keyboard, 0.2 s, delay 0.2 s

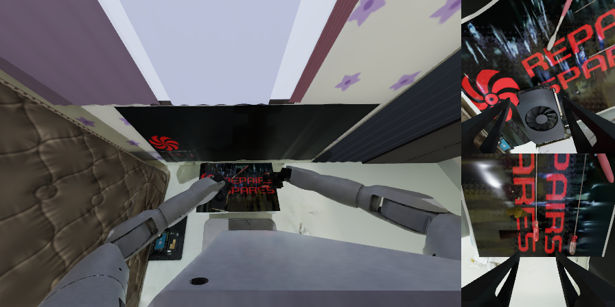R 295 937 257, -20 98 0, -1 0 100, 62. L -57 937 248, 10 98 17, 88 -1 -47, 89. Base. Camera 1027, 0 88 47, 100 0 0

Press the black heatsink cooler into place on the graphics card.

L> d4 f13 s17 k2
